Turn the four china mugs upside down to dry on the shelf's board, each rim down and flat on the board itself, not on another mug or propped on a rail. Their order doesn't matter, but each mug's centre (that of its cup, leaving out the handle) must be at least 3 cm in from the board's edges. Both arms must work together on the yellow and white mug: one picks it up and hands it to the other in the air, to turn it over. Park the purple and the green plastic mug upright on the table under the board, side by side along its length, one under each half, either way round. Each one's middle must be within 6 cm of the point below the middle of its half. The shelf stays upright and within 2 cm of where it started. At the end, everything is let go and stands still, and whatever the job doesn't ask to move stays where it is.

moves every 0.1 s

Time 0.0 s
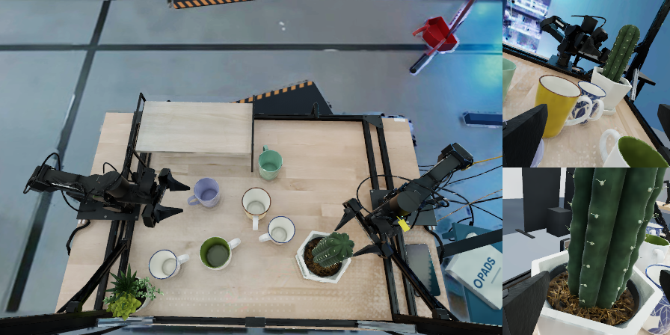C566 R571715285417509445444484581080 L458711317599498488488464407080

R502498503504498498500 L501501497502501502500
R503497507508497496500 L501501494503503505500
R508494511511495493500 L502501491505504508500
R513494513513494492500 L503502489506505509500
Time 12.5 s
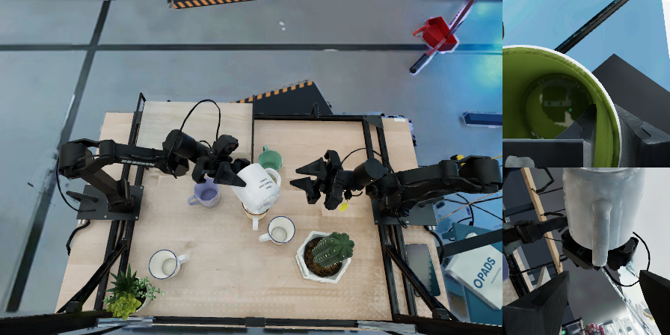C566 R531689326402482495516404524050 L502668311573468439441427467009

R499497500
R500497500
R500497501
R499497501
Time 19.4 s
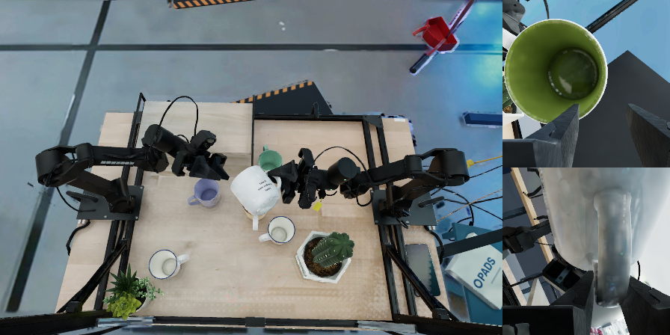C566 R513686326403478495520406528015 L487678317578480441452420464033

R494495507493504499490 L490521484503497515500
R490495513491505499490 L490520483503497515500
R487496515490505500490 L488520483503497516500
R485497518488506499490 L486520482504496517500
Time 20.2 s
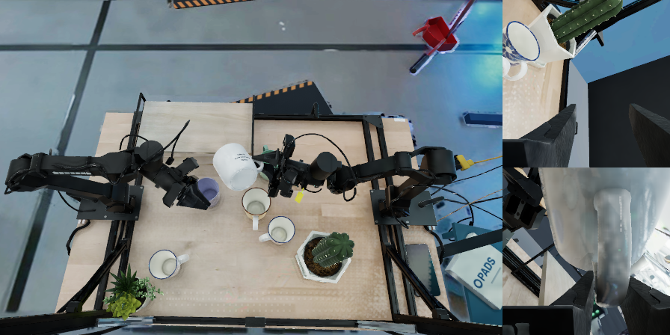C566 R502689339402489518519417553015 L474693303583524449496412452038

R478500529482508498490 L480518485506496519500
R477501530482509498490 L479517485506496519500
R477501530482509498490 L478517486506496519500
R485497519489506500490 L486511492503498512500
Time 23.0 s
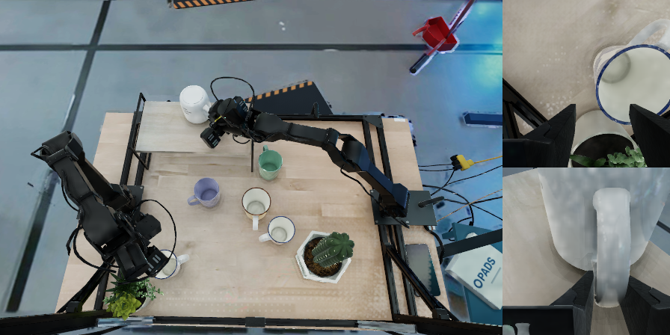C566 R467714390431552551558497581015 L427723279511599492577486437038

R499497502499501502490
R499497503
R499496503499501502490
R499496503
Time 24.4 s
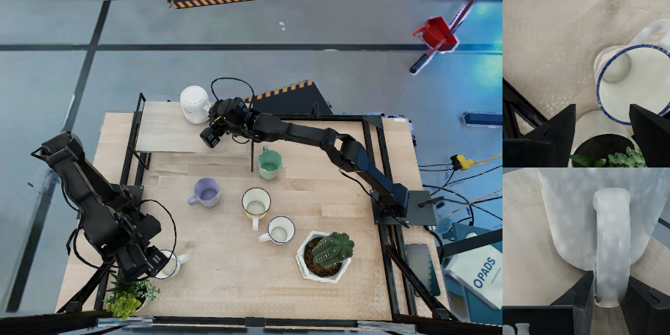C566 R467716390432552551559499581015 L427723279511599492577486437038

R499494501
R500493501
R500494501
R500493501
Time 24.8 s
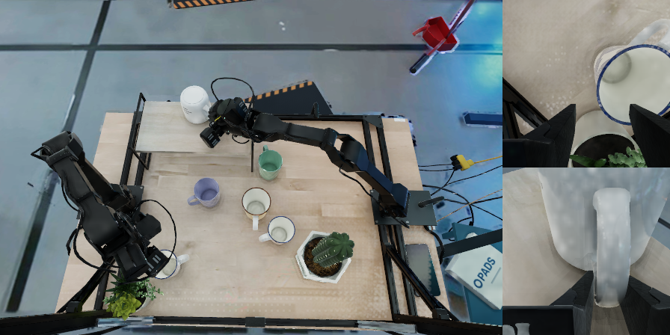C566 R467716390432552551559499581015 L427723279511599492577486437038

R500493501
R500493501
R499493501
R499493501
R500495501
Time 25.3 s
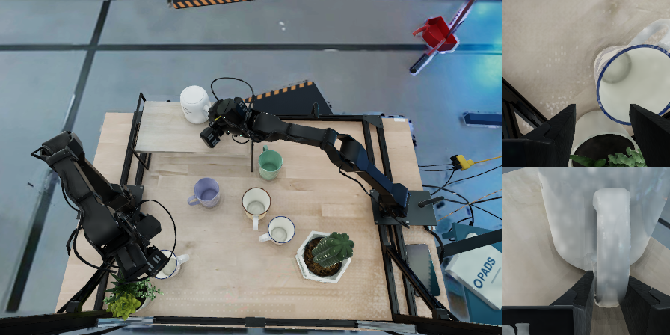C566 R467716390432553551559499581015 L427723279511599492577486437038

R500495501
R500495501
R500494501
R499495501
R500495501
R500495501
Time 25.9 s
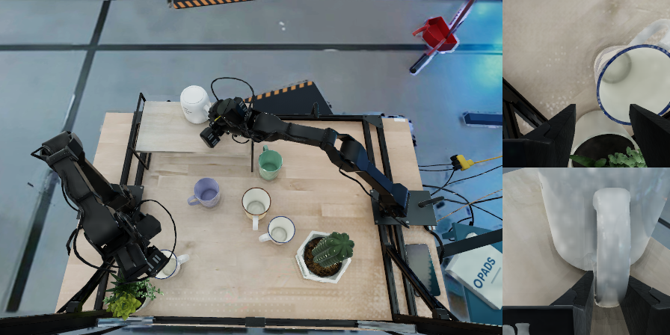C566 R467716391432553551559499581015 L427724279511599492577486437038

R500496501
R500498501
R499499501
R499500501500501502490
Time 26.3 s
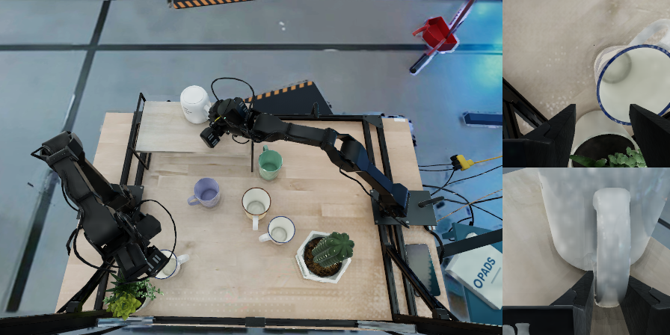C566 R467716391431552551559499581015 L427724279511599492577486437038

R499501500
R500503500
R500503501
R500503501
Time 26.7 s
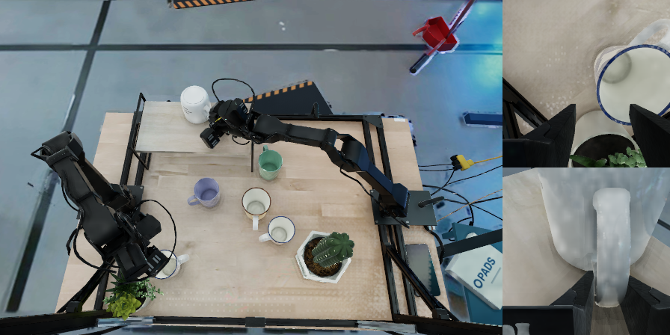C566 R467716391431550551560500580015 L427724279511599492577486437038

R500504501
R500506501
R500507501
R500500500
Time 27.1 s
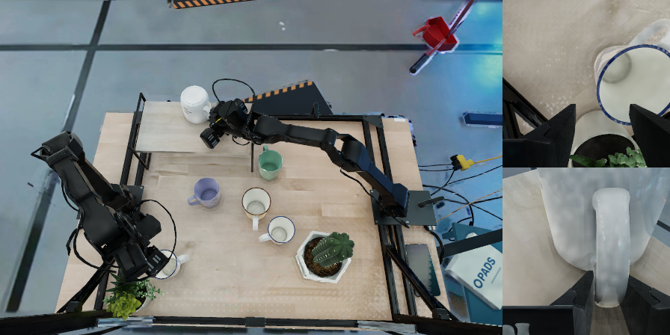C566 R466717391430550552560501580015 L427724279511599492577486437038

hold
hold
hold
hold
R500501501500500501520 L502510500500503500500
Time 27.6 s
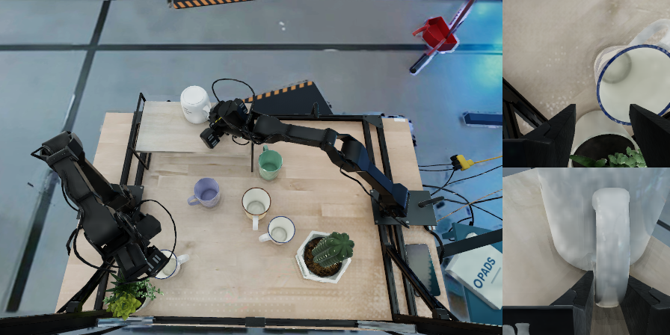C566 R466717391431550552560500580016 L427724279511599492576486437038

R500501500500500501520 L504519498500505500500
R500501500500500500516 L504529498500505500500
L503532497
R506493495 L503530497
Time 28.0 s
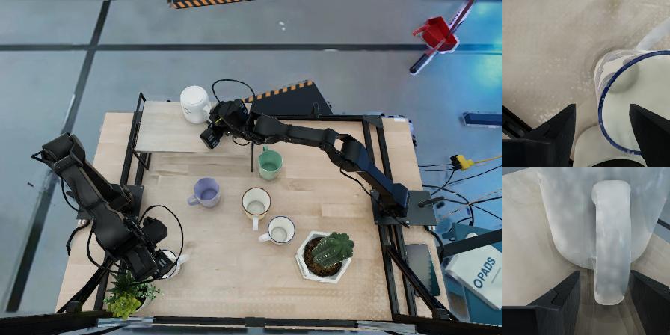C566 R467717390431550551560501580034 L429735278511599492573486433038

R513489489 L503525497
R520485484 L502518498
R523482482 L501514499
R528481492499502502500 L501507499500501500462
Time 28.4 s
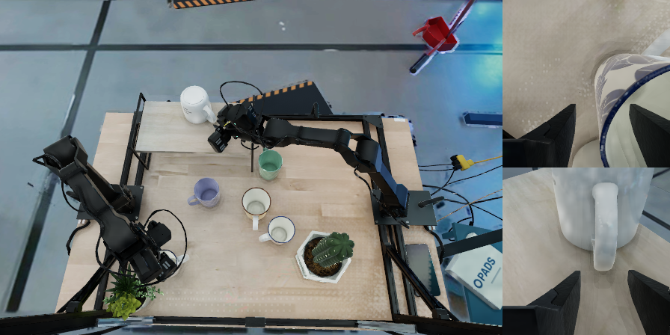C566 R475711384431550551560501580034 L429742278511599492573486433032

R530483502499505503500 L500503500500500500462
R527490519498508505500 L500500500500500500475
R521496528498509506500 L500500500500500500494
R515498526498507504500 L500500500500500500495
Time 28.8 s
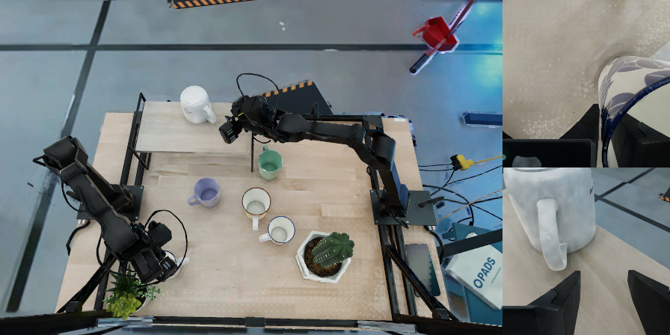C566 R484708392433548557568507573034 L429742278511599492573486433006

R515498526497507504508 L500500500500500500495
R516496529497509506508
R515498526497508506505
R517497524497508507505 L500490500
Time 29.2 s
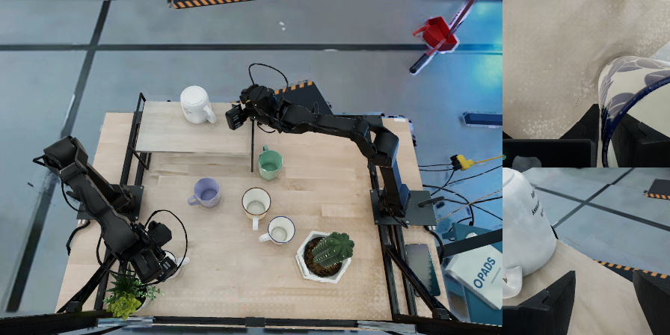C566 R490708403437546563575514565042 L429742278511599492573486433006

R520495526496510508500 L500481500
R514495519497507506500 L501484499
R514493511496507506500 L509485501500503497495
R517491507495507508500 L518480501500505493495
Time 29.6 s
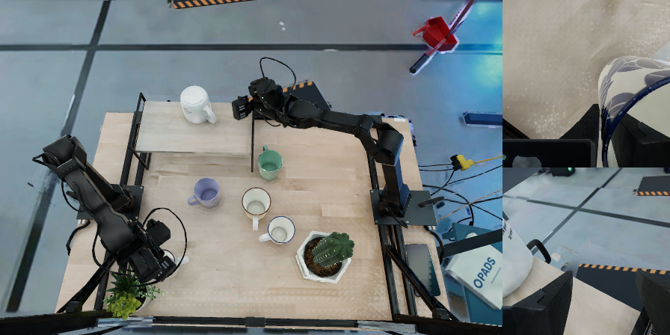C566 R496706409440544567580524555045 L431736278512599492571485432006

R518484494492508511500 L528482503500507489495
R516480482491507511500 L533489505501508486495
R510480470491504509500 L536495506503509486495
R508482467493502507500 L535496508504509486495
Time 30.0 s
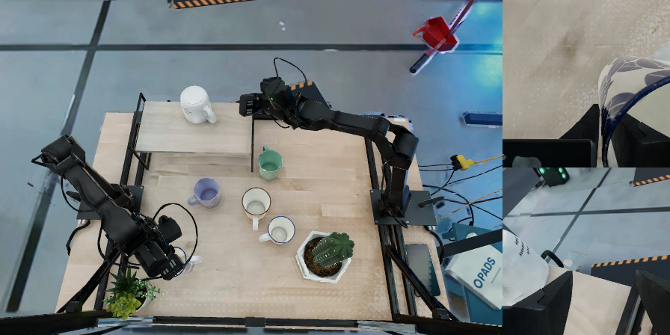C566 R502698402440544567580541544045 L444732281528596492559476423006

R506487474495501505500 L526497506503507489495
R505488474495500504500 L526495507504506488495
R506487471494500504500 L530493509505507487495
R505488473495500504500 L527493508504506489495
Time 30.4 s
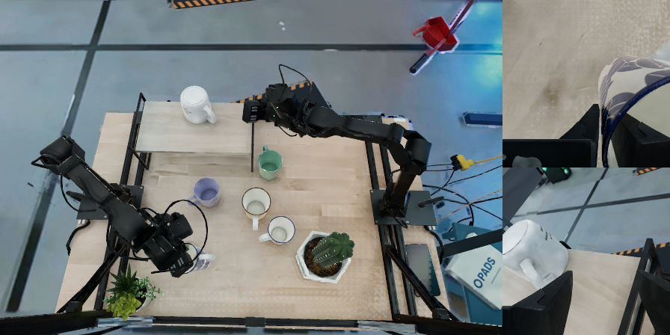C566 R504693391438545564578549540045 L455731284543590494547473416006

R506489473495500504500 L525491508505506489495
R508489470495500504500 L527489510506506487495
R506490473495499504500 L524490510506505488495
R507491473495500505500 L523488510507505489495
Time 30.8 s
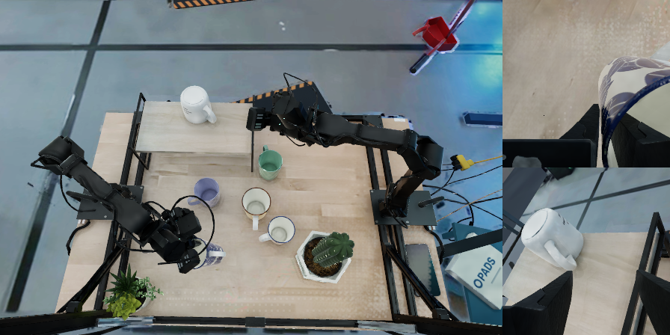C566 R506689380436546561575555537045 L465729288555583498536473411006

R509490470494500505500 L524486512508505488495
R507491472495500504500 L522486510507504489495
R509491474494501505500 L521485511508503489495
R511490471492501506500 L522483514509503488495
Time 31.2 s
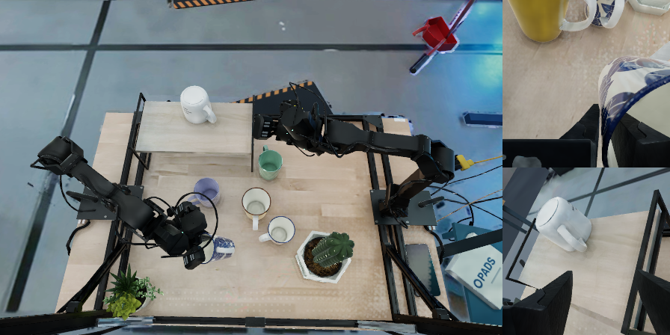C566 R510685368434547558572562531045 L474724293567574503527479406006

R509491474493501506500 L519485513509503490495
R508492475492502507500 L519483515510502490495
R509492473491503508500 L521480519512502489495
R507493479493502507500 L516484516510501491495
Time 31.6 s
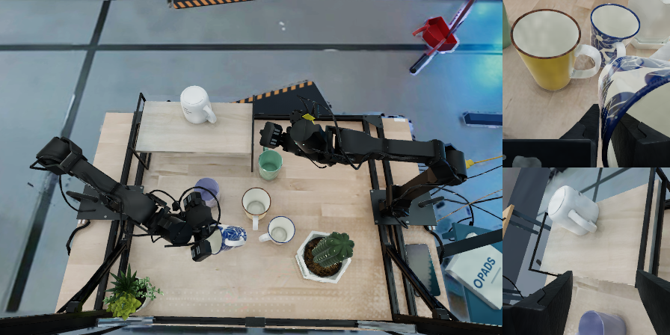C566 R513681358431547555566572521045 L482718300576564510521490403006

R506494481493502507500 L514484517511500492495
R507496479491502507500 L516481522513499491495
R505495483492502507500 L514484519511499493495
R505497483492502507500 L511484521511498494495
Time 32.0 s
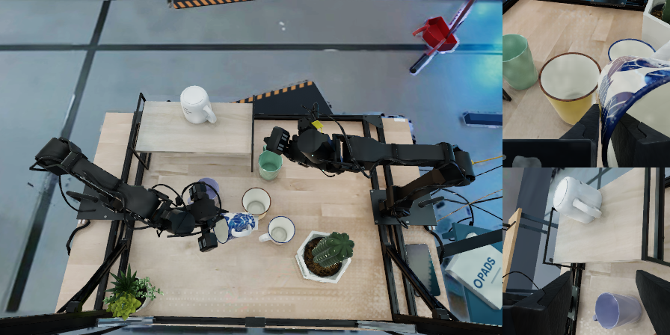C566 R515680351429546553560579512045 L487712308582554520521503402006

R506498478491502508500 L512482526513497493495
R505498481493501506500 L510485522512498494495
R506499482493500506500 L507486523512496495495
R507500477491500507500 L507483528514495495495
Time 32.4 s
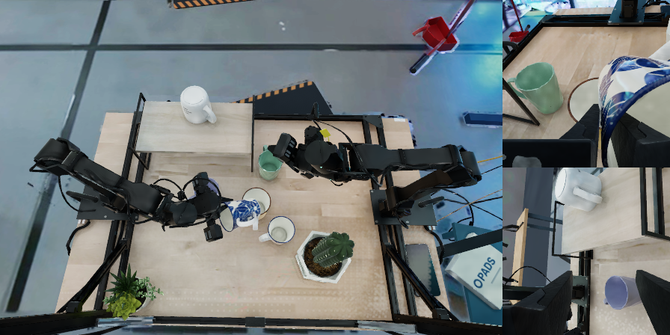C566 R518680343425545549553585502045 L491707318584544532526519405006

R506500481492500506500 L506485525512496496495
R505500481492499506500 L504484525512495497495
R506500479490499507500 L503482528514493497495
R505500482492499506500 L502485523512494497495
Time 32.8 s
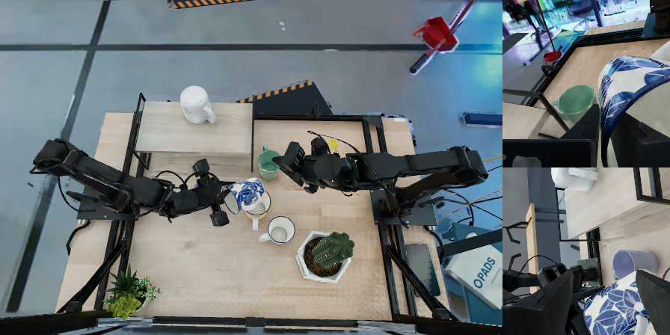C566 R520680334421544543545589491045 L493700329583533545533535413006

R503498483492498506500 L500484523512494498495
R502497481491497508500 L499482524513493498495
R502497484492498506500 L499484521511494498495
R500497488494498505500 L497486515510495498495
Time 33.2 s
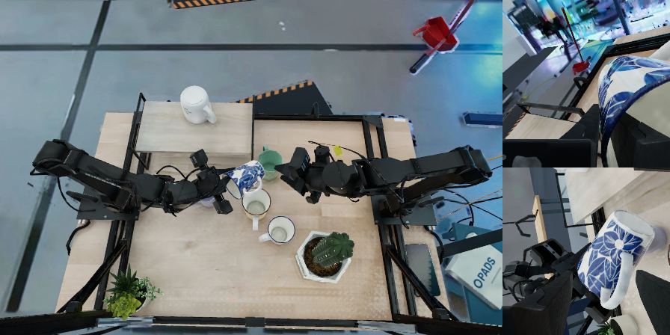C566 R521679328417542537538591483045 L492695337580524556541548422006

R498495489494498506500 L497486514509495498495
R497496489494498506500 L497486513509495499495
R498496492495498504500 L498489511506496499495
R496498496497498503500 L498490507505497499495
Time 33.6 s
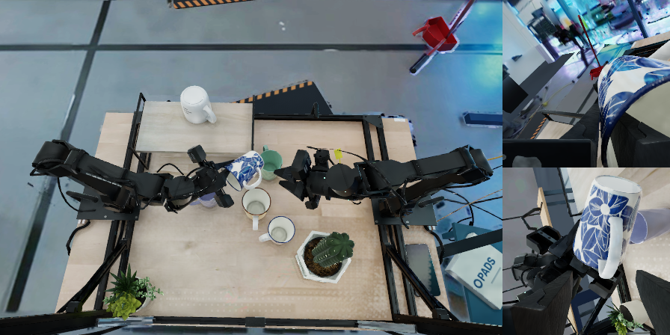C566 R520678325413539532533592477045 L491691342577517562545556430006

R493499498498499502500 L498491506504497499495
R493500499498499502500 L497492505504497499495
R494499499 L498493504503498499495
R495499499498500502500 L498494504503498499495
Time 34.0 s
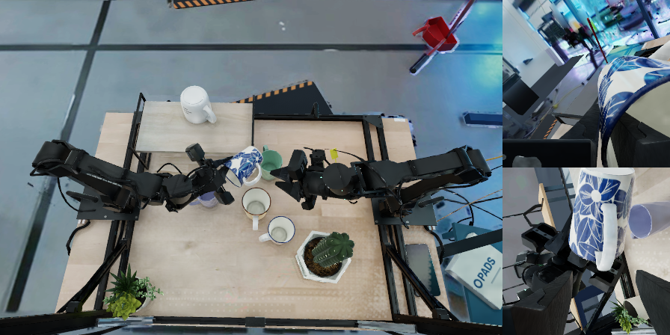C566 R517679324412538530531592475045 L491688343575513565547559434006

R495500499 L498494504502498499495
R495500500499500502500 L498494504502498499495
R495500500499499501500 L499494503502499499495
R497499499 L499496502
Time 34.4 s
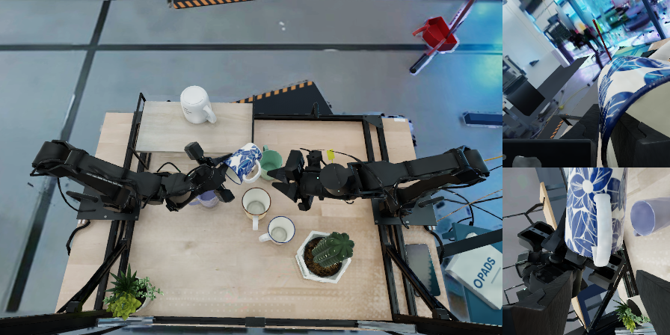C566 R515679324412537529530592473045 L490687345574511567548561437006

L499497501
L500498500
L500497500
L500498500
L499498501
L499498501
L500498500
L500497500
L500498500
L500497501
L500498501
hold
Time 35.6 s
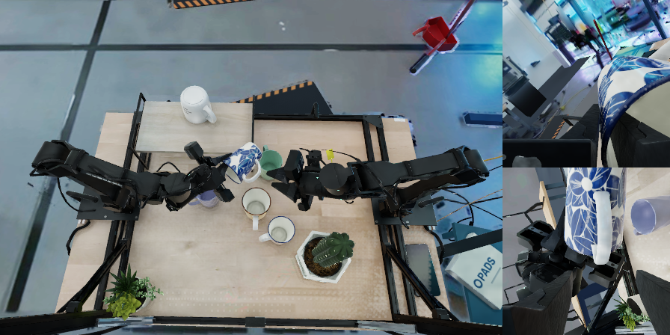C566 R515679324412537529530592473045 L490686345573510567548561437006

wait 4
R495503499501501504500
R491506498502501507500
R481510500503501507500
R473511503502501506500
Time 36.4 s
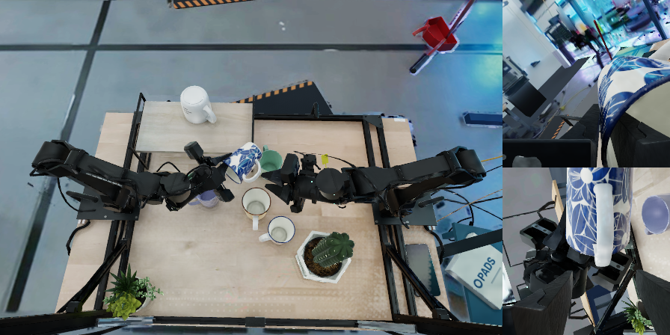C566 R510681324409529531521594475045 L490686345573510567549561437006

R472511506501501503500
R475510507
R481506505
R485505504
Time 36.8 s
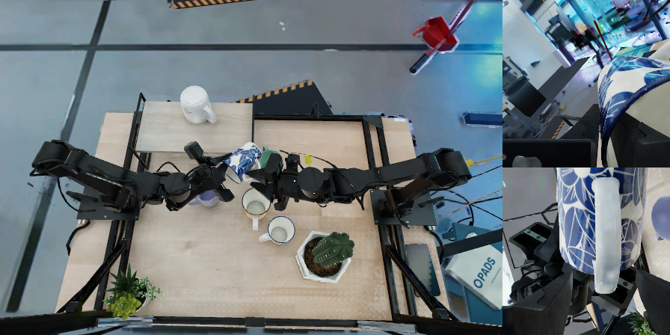C566 R501685326409527532520595475045 L490686345573510567549561437006

R492503502500500500460
R498501501501500500460
R500501499501500499468
R500500500500500500488
